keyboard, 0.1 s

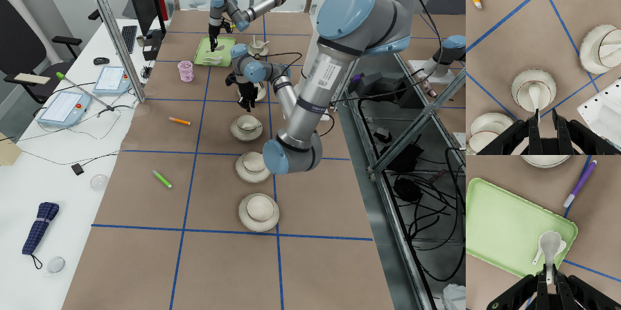R -140 916 1523, -16 99 0, 28 5 -96, 16. L 90 860 894, 21 97 -7, 64 -9 76, 34. Camera 1016, 0 82 57, 100 0 0

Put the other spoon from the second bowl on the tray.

R> a2 f10 w10 k1 e5 j1 x16 L> d3 f1 s5 k1 q1
